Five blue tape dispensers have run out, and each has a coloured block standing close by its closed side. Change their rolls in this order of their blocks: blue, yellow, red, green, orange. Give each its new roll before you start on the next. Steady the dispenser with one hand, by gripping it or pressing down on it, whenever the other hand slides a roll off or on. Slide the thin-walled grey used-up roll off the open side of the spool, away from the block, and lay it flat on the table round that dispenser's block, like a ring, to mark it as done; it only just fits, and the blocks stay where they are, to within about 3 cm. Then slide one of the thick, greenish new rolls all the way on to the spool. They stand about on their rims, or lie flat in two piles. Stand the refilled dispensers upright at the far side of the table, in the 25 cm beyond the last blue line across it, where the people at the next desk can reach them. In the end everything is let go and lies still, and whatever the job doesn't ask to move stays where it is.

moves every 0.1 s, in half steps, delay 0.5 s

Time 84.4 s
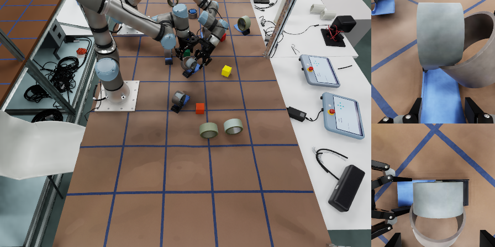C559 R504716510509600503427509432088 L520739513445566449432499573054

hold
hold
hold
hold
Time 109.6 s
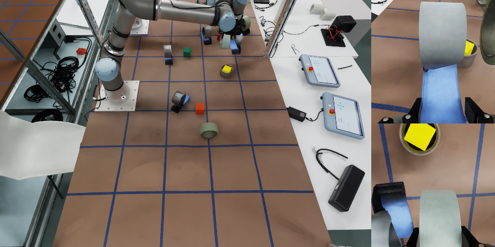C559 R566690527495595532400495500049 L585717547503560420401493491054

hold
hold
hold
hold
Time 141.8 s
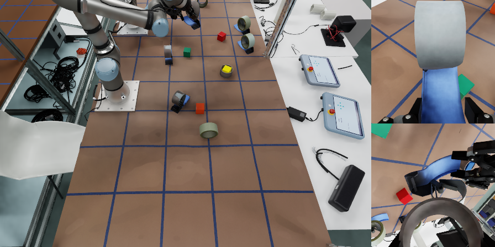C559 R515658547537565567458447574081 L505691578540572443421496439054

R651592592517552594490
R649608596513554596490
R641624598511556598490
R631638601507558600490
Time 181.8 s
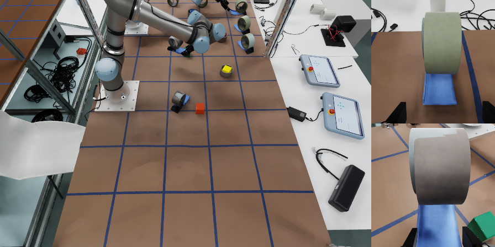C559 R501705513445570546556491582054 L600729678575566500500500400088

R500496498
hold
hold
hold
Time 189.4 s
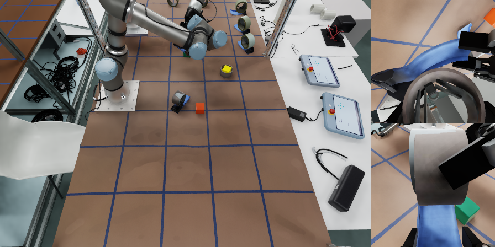C559 R506700509454566559573491567054 L495686516458555428555452432084

L506498506
L514492514
L523492521
L529492527
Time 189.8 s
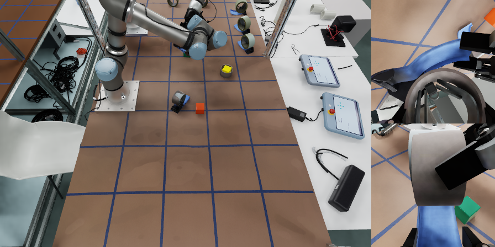C559 R506700508454567559573491567054 L495686515458555428555452432080

L533492529
L533494529
L535494529
L535496531
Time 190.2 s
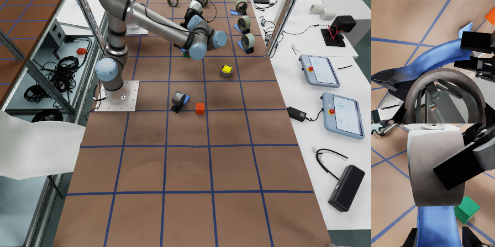C559 R507700508454566559573491567054 L495686516457555428555452431080

L535496531
L535496531
L529496523
L523486519
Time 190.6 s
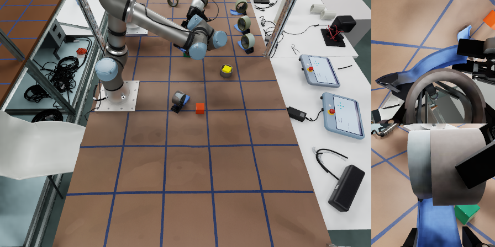C559 R506700509454566559573491567054 L499685519457555428555452431080

L518478516
L514468514
L514462512
L510460518
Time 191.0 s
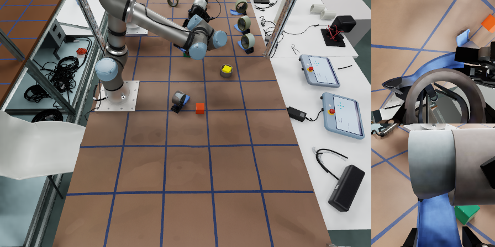C559 R506700509454566559573491567054 L502685522457555428555452431080

L507458522
L503458528
L501460530
L501468524
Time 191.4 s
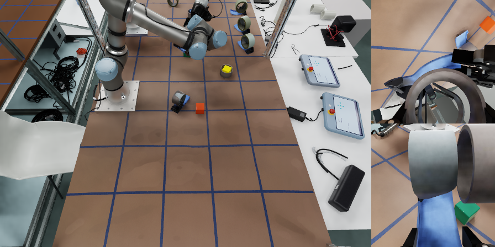C559 R506700509454566559573491567054 L505683524457555428555453431080

L500478518
L500486512
L500490508
L502494504
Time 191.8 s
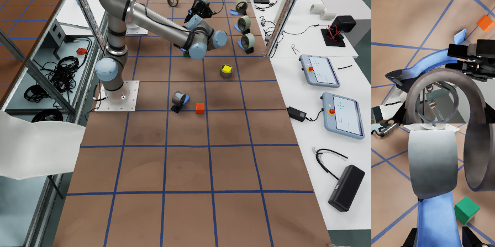C559 R506700509454566559573491567054 L505678527457555428555453431080

L502494502
L502496502
hold
hold
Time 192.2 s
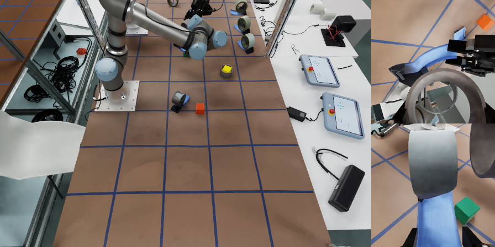C559 R506700509454566559573491567054 L505676529457555428555453431080

hold
hold
hold
L500504500500500498490
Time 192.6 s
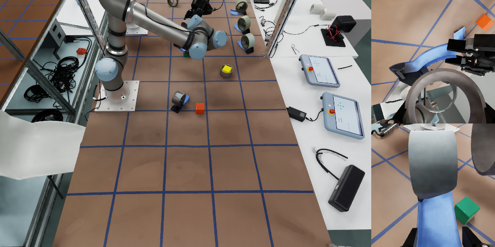C559 R506700509454566559573491567054 L505675529457555428555452431080

L498514502500504492490
L498530504497510480490
L496548508497518466490
L496566512495526452490
L496582514494534440490
L496596518494540428490
L499606522494548418490
L499612526496552410490
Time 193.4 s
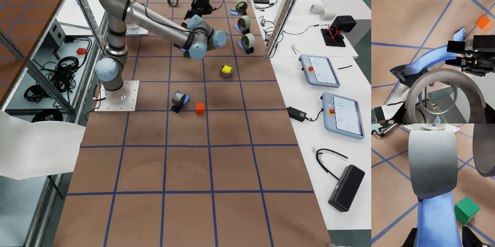C559 R506700509454566559573491567054 L506676529458556428552450431080

L501612530497558404490
L501610532501560400490
L503604534503562398490
L503596536507564396490
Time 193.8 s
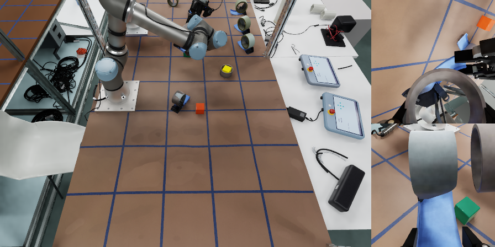C559 R506700509454566559573491567054 L506685531464564432530439427080

L503584538509564398490
L501572538513562402490
L499560538515558406490
L497546538516554412490
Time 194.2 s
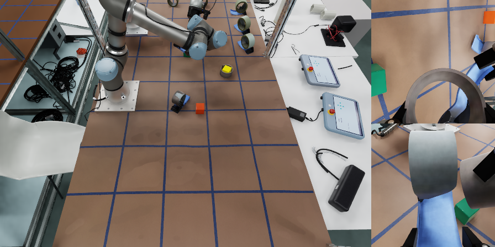C559 R506700509454566559573491567054 L506699534476575438487434426080

L497536536518548419490
L495524534516542430490
L495516530516536440490
L493510524515528452490
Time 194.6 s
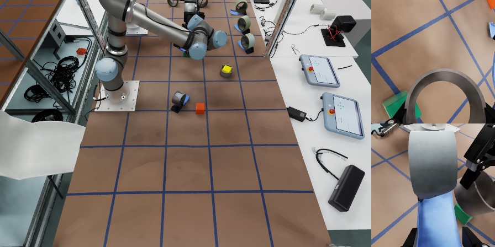C559 R506700509454566559573491567054 L507709539495583445443452433080

L494506518511520466490
L494504510507514478490
L496504506504508488490
L496502502502504494490
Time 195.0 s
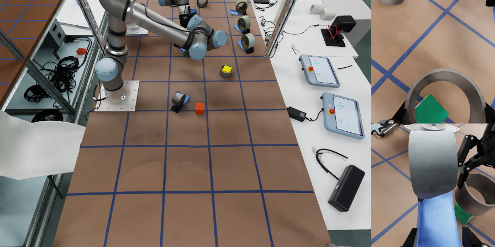C559 R506700509454566559573491567054 L507714543514585450418481445080

L496502500
hold
hold
hold
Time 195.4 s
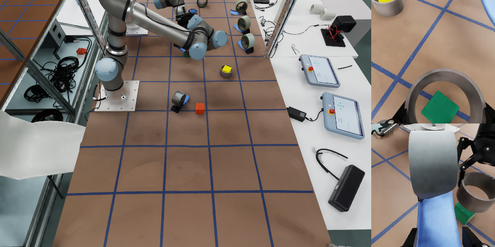C559 R506700509454566559573491567054 L506715546523585452412497453080

hold
hold
hold
hold
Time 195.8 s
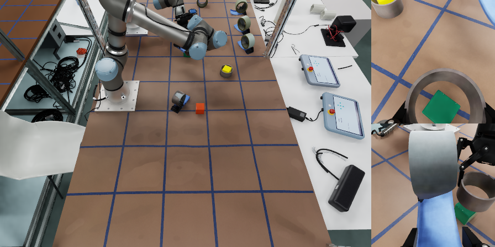C559 R506700509454566559573491567054 L506715546524584452411500454080

L500512500
L502522500
L502534500
L500542500
L500544500
L500546500502500502490
L500544500
L500544500
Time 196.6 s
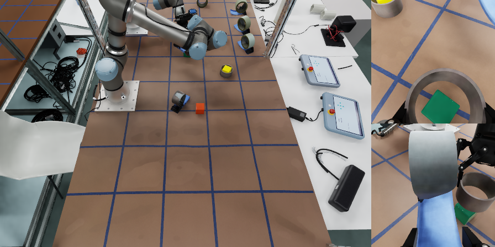C559 R506700509454566559573491567054 L506716546524584452411500454080

L500542500
L500542500
L500540500
L500540500
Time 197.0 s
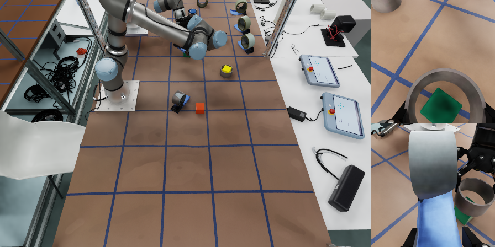C559 R506700509454566559573491567054 L506721546524585452411499454080

L500540500
L500540500
L500540500
L500540500
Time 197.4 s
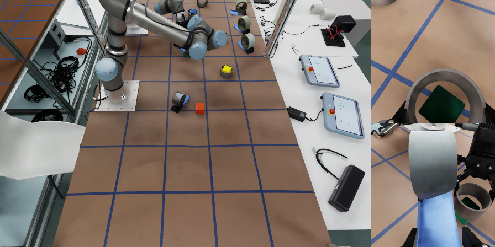C559 R506700509454566559573491567054 L506726546524585453411499454080

L500536500
L500534500
L498526500
L498522500
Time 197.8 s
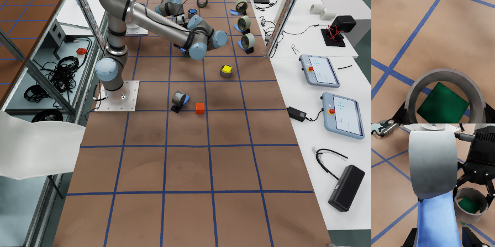C559 R506700509454566559573491567054 L506730546524585453411499454080

L498516500500500500514
L500512502500500500509
L500508502500502500509
L500506502500502500509
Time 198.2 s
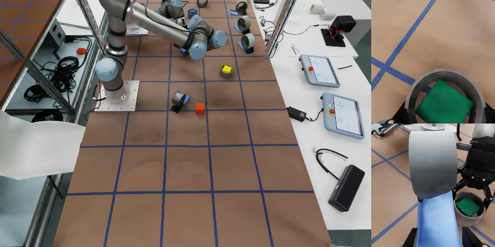C559 R506700509454566559573491567054 L506734546524585453411499454080

L500504500500502500507
hold
L500490500
L500480500
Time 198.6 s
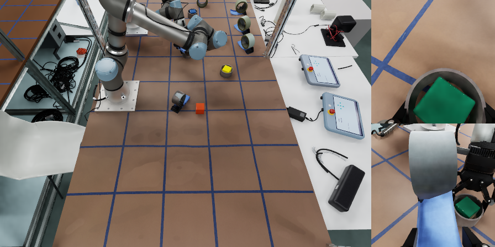C559 R506700509454566559573491567054 L506736546524585453411499454081

L500468500
L502458500
L502454500
L504452500
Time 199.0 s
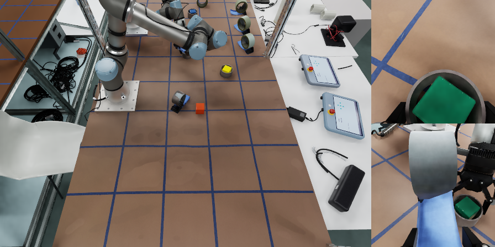C559 R506700509454566559573491567054 L506737546523585453411499455088

L504450500
L502450500
L502462500
L502472500
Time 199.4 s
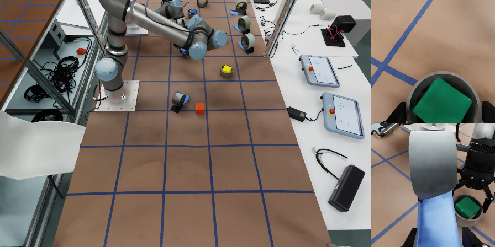C559 R506700509454566559573491567054 L505734546523585453411499455088

L502482500
L502488500
L502492498
L502494498
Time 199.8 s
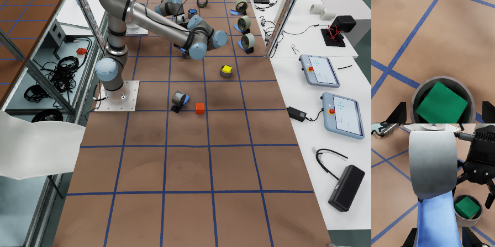C559 R506700509454566559573491567054 L506729546523585453411499455088

L502496498
hold
hold
hold
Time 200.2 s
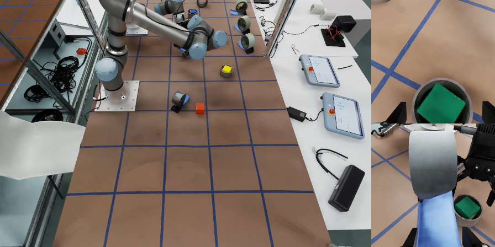C559 R506700509454566559573491567054 L505727546523585453411499455088

hold
hold
L502500504500498500500
L508500514498492502500
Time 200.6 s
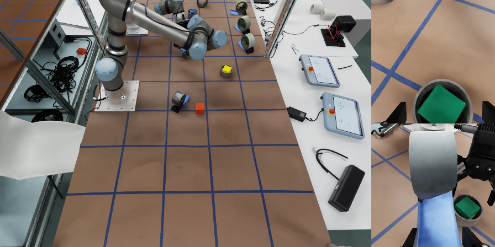C559 R506700509454566559573491567054 L506726546523585453411499455088

L519500528498484506500
L529498549496472510500
L540498569496462516500
L551496593495450520500
L559496614495438524500
L566494634493426528500
L570492654491416530500
L571490674487406534500
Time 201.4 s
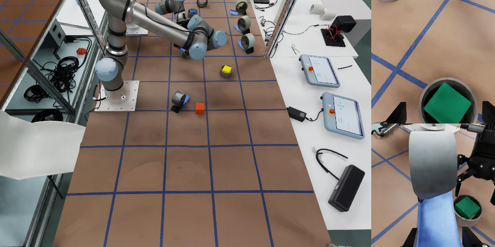C559 R506700509454566559573491567054 L508726548524585453414497450088

L567488692485398536500
L562486710483390536500
L554486725481382539500
L542484737479376539500
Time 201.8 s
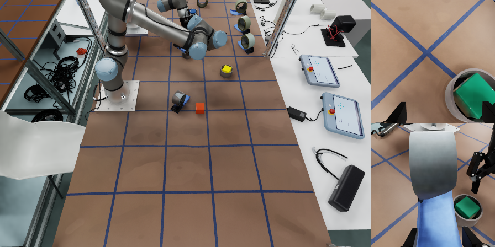C559 R506700509454566559573491567054 L515725561527587458429488431088

L531484747477370539500
L515482756475366539500
L499482760475362539500
L483480763473358537500
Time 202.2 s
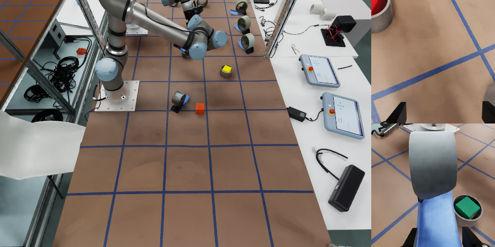C559 R506700509454566559573491567054 L523724583530589465465476409088

L465480761473356535500
L449480755471354533500
L433478750471352531500
L418478740469352531500
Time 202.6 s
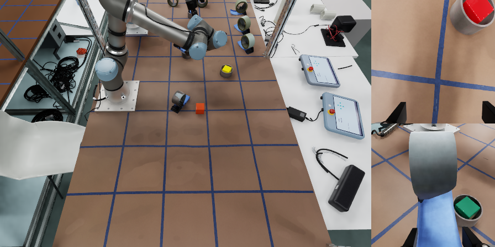C559 R506700509454566559573491567054 L527722612532591473520466408088

L404478731469354529500
L392478717471356527500
L383478703471360525500
L375478687473364523500
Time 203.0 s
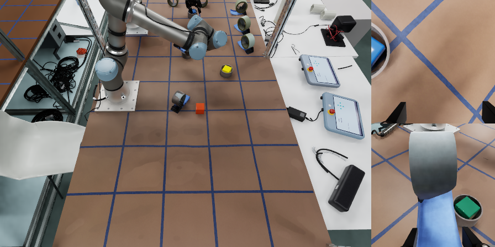C559 R506700509454566559573491567054 L524720643532593482572464441088

L371478670473368521500
L370480654474374519500
L370480638476380517500
L373480621476388515500
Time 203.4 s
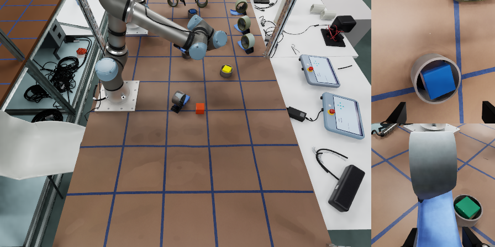C559 R506700509454566559573491567054 L514717671529595489596471498088

L379482605478396513500
L388484589480404511500
L398486575482414508500
L410488560486426508500
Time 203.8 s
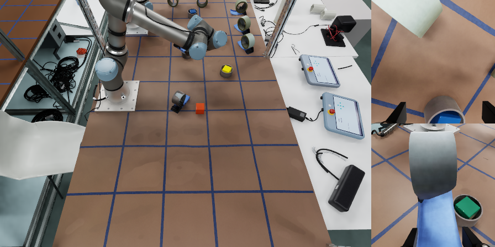C559 R506700509454566559573491567054 L499714692525597493584482552088

L423490548488438506500
L439492536490452506500
L455494525492466504500
L470496515496478502500
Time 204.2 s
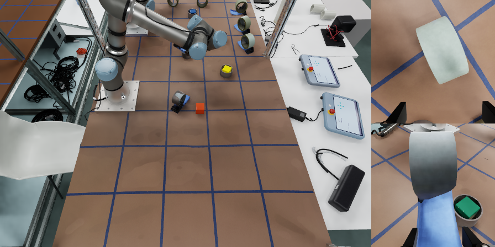C559 R506700509454566559573491567054 L483712707522597495549493587088

L482498510498488502500
L490498506498494500500
L496500502
hold
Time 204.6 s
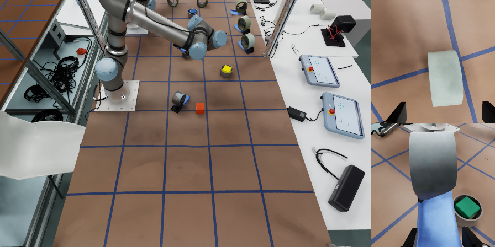C559 R506700509454566559573491567054 L475711712521598496529498596088

hold
hold
hold
L502512502
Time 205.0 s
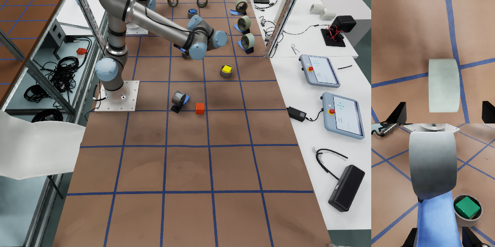C559 R506700509454566559573491567054 L473710714520598496522500597088

L506522502
L510532504
L512540504
L512540500
L510538498
L508536498
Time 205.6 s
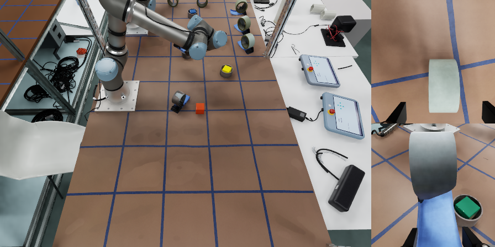C559 R506700509454566559573491567054 L473711714520598495522500598088

L508534496
L506530496
L506528496
L504522496
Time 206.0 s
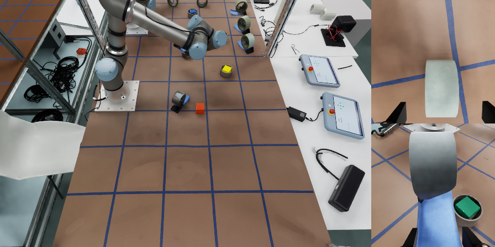C559 R506700509454566559573491567054 L474715715520598495522500598088

L504518496
L502514496500502500460
L502510498500502500460
L500508498500502500460
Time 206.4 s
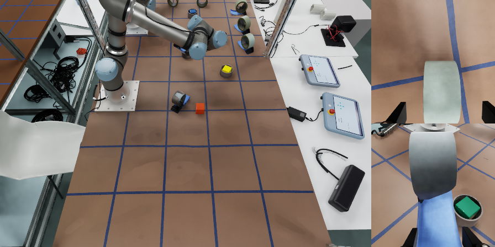C559 R506700509454566559573491567054 L475718715520598495522500598088

L500506498
L500506498500502500460
L500506498500500500460
L500504496500500502460
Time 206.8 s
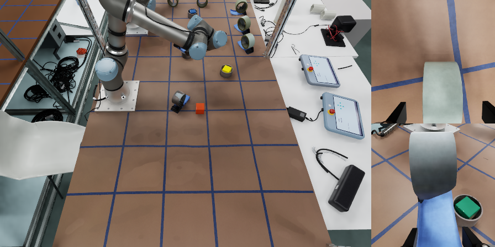C559 R506700509454566559573491567054 L475720714520598495522500598088

L500502496500500502460
L500492496500500502460
L498484496
L498474496
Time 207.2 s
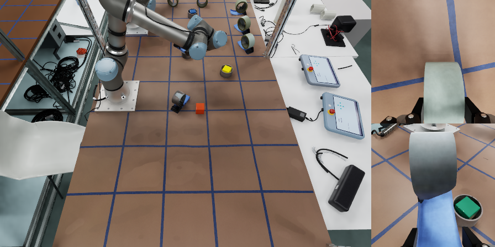C559 R506700509454566559573491567054 L475721715521598495522500597049

L500466500
L500460502
L500458502
L502458494
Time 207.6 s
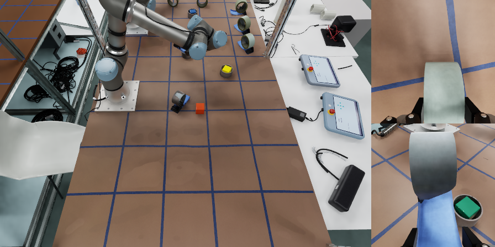C559 R506700509454566559573491567054 L475721714520598495522500597049

L504458486
L505460480
L505460474
L503468480
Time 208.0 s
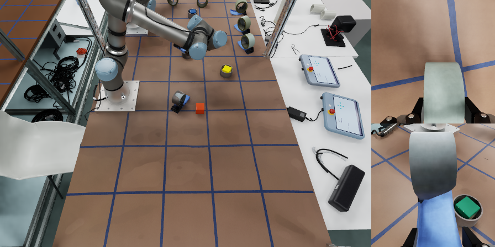C559 R506700509454566559573491567054 L475718714520598495522500597049

L504478486
L502486492
L502492498
L502494500
